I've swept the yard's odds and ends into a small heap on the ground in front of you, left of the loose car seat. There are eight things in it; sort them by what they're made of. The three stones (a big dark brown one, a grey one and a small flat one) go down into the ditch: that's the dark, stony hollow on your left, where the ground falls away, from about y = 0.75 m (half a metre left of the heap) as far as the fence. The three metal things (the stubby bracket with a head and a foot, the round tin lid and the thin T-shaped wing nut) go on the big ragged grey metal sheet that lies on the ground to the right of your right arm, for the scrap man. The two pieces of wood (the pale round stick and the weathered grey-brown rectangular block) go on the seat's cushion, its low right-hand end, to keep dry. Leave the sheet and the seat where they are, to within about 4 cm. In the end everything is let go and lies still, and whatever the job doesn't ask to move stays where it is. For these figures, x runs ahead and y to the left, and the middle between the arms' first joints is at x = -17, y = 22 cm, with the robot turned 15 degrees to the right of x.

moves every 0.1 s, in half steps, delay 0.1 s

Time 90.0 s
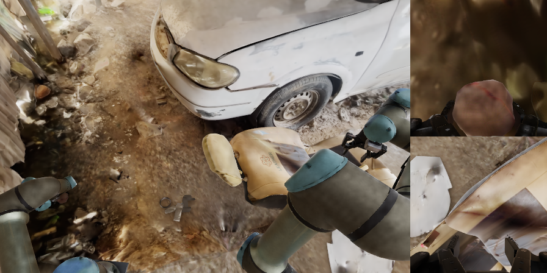C551 R653690375500600500414500551064 L262855405504599516444516419074

L498506500
L500506500
L500506500
L500506498
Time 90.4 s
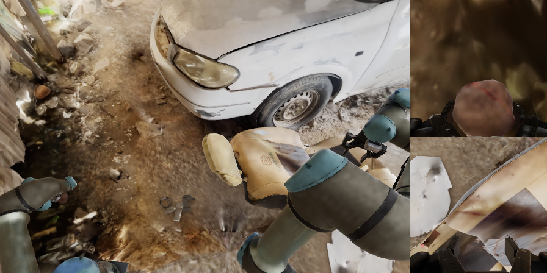C551 R653690375500600500414500551064 L262856405504599516444516419074

L500506500
L500504500
L500506500
L500506500
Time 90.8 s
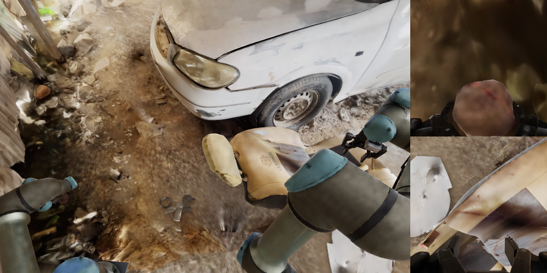C551 R653690375500600500414500551064 L262857405504599516444516419074

L500506500
L500506500
L500506500
L500506500
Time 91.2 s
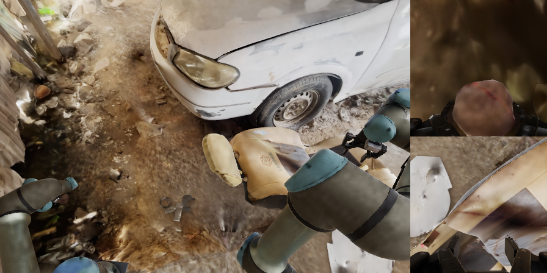C551 R653690375500600500414500551064 L262858405504599516444516419074

L500506500
L500506500
L500506500
L500506500
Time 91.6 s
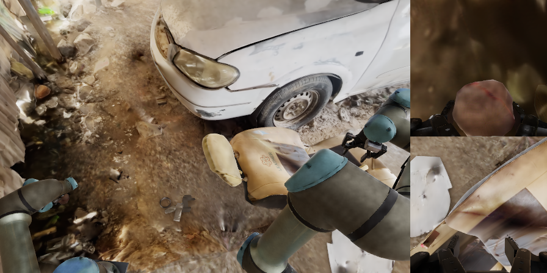C551 R653690375500600500414500551064 L262859405504599516444516419074

L500506500
L500506498
L500506500
L500504500
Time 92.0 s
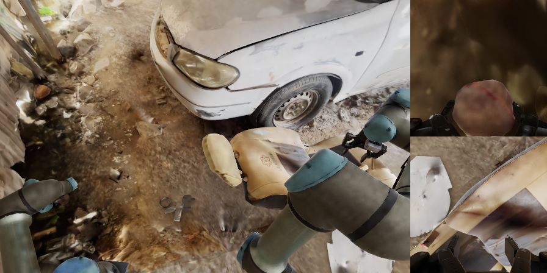C551 R653690375500600500414500551064 L262860405504599516444516419074

L500506500
L500506500
L500506500
L500506500
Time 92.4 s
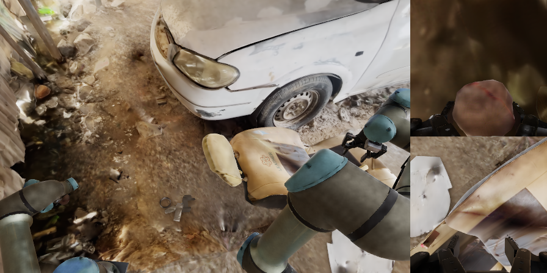C551 R653690375500600500414500551064 L262861405504599516444516419074

L500506500
L500508498
L500500500
hold
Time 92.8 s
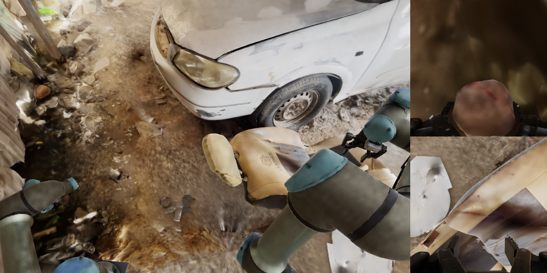C551 R653690375500600500414500551064 L262862406504599517444516419074

hold
hold
L500500500500500500514
L500500500500500500514
L500500500500500500514
